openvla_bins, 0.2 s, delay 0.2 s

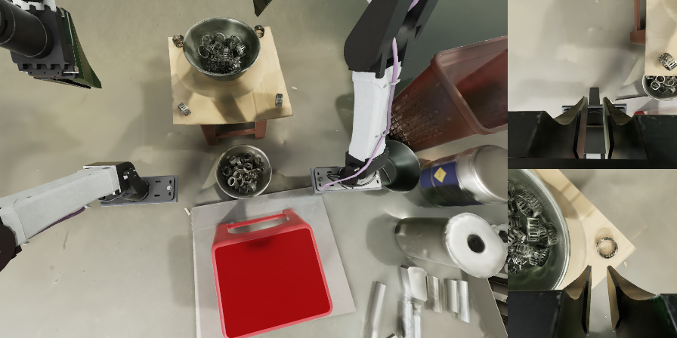R 15 -446 503, -47 -11 88, 57 -80 20, 18. L -326 -175 362, -4 -20 98, 100 -2 4, 18. Camera 740, 4 -25 -97

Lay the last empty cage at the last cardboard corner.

128 127 128 128 128 128 54 128 128 128 128 128 128 53
